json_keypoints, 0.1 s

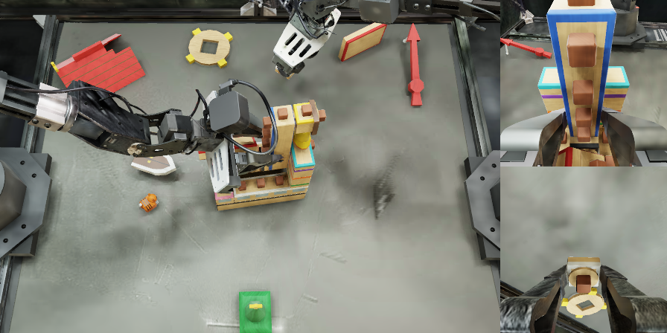R 246 -57 88, 7 27 -96, -81 58 10, 31. L 58 -23 140, 14 -89 -43, -99 -15 -1, 31. Camera -267 12 839, 38 0 -92, 1 -100 0
{"right": {"points": [237.3, -89.1, 202.8, 266.4, -71.6, 85.0, 225.6, -42.0, 90.2]}, "left": {"points": [41.9, 83.8, 191.7, 33.0, -26.9, 139.6, 83.5, -19.5, 140.1]}}

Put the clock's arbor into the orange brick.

{"right": {"points": [234.5, -108.4, 209.4, 242.7, -78.8, 93.0, 228.0, -65.7, 97.0]}, "left": {"points": [41.9, 83.6, 191.8, 48.3, -24.8, 139.8, 68.1, -21.9, 140.0]}}
